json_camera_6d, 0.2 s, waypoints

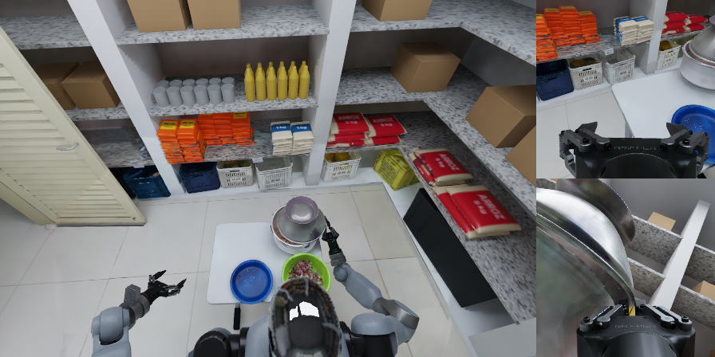R 306 216 1304, -27 -95 17, 87 -32 -38, 9. L -389 406 1014, 31 -17 93, 93 24 -27, 102. Camera 1283, -3 -66 -75
{"right": {"position": [0.306, 0.216, 1.304], "rotation": [-0.413, -0.047, -0.910, 0.869, -0.318, -0.378], "gripper": 0.009}, "left": {"position": [-0.389, 0.406, 1.014], "rotation": [0.175, -0.957, -0.232, 0.934, 0.236, -0.269], "gripper": 0.102}}

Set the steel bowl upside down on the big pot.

{"right": {"position": [0.305, 0.218, 1.307], "rotation": [-0.412, -0.046, -0.910, 0.870, -0.318, -0.378], "gripper": 0.000}, "left": {"position": [-0.389, 0.406, 1.014], "rotation": [0.175, -0.957, -0.232, 0.934, 0.236, -0.269], "gripper": 0.102}}
